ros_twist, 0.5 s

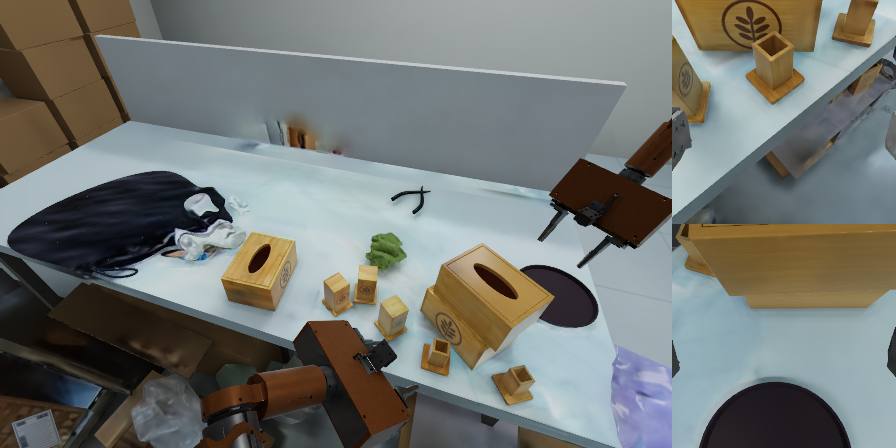R 750 -426 209, -28 49 -82, 87 49 0, 70. L 553 -88 149, 39 -68 -62, -87 -50 0, 70. Base. Head 0 42. Camera 333 0 650, 74 0 -67, 0 -100 0

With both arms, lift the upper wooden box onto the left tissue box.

right_twist: {linear: {x: 0.000, y: 0.000, z: 0.000}, angular: {x: 0.00, y: 0.00, z: 0.00}}
right_gripper: {position: 0.070}
left_twist: {linear: {x: 0.000, y: 0.000, z: 0.000}, angular: {x: 0.00, y: 0.00, z: 0.00}}
left_gripper: {position: 0.070}
cmd_vel: {linear: {x: 0.035, y: -0.008}, angular: {z: 0.048}}
head: {pan: 0.00, tilt: 0.00}
